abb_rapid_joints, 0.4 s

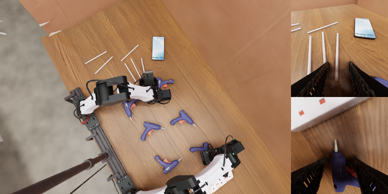R joints -3 140 114 -69 8 106, 457 -304 15, -4 -14 -99, -95 32 -1, 61. L joints -22 126 72 -34 -59 -89, 397 254 16, 30 79 -53, 93 -36 0, 44. Camera 218 -18 999, 11 17 -98, 85 -52 1
T_ROB_R: MoveAbsJ [-3.4,139.6,114.5,-69.5,7.5,106.3], vmax, fine, tool0;
T_ROB_R: g_MoveTo 61.4;
T_ROB_L: MoveAbsJ [-21.6,126.3,72.0,-34.3,-58.6,-89.0], vmax, fine, tool0;
T_ROB_L: g_MoveTo 44.4;

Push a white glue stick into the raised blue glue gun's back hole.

T_ROB_R: MoveAbsJ [-4.2,139.8,113.2,-68.7,5.5,106.0], vmax, fine, tool0;
T_ROB_R: g_MoveTo 0.0;
T_ROB_L: MoveAbsJ [-21.0,127.1,71.5,-33.5,-57.5,-88.2], vmax, fine, tool0;
T_ROB_L: g_MoveTo 0.0;
